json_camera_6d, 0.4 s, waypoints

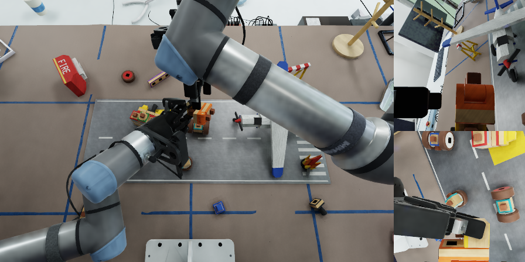R 14 -79 516, 7 80 60, 36 -58 73, 80. L -17 -63 560, 58 -52 62, 7 80 60, 32. Camera 691, 1 -35 -94
{"right": {"position": [0.014, -0.079, 0.516], "rotation": [-0.929, -0.164, 0.330, 0.362, -0.581, 0.729], "gripper": 0.080}, "left": {"position": [-0.017, -0.063, 0.560], "rotation": [0.808, 0.304, -0.504, 0.072, 0.799, 0.597], "gripper": 0.032}}

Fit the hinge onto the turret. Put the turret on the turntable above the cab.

{"right": {"position": [0.012, -0.103, 0.498], "rotation": [-0.930, -0.167, 0.328, 0.361, -0.582, 0.729], "gripper": 0.080}, "left": {"position": [-0.016, -0.063, 0.560], "rotation": [0.808, 0.304, -0.505, 0.072, 0.799, 0.597], "gripper": 0.000}}
